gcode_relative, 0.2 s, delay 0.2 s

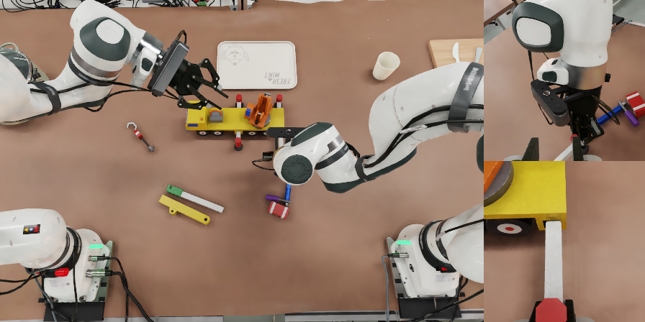R 303 -113 44, 47 -2 -88, -3 -100 0, 20. L 339 70 331, -30 -79 -54, -75 54 -38, 30. Camera -86 10 1033, 35 1 -94, -1 -100 -1

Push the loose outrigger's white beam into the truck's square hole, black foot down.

T1 G91 G1 X-0.3 Y0.0 Z0.0 A0.0 B0.0 C0.0 S0.0
T2 G91 G1 X0.0 Y0.0 Z0.0 A0.0 B0.0 C0.0 S30.2
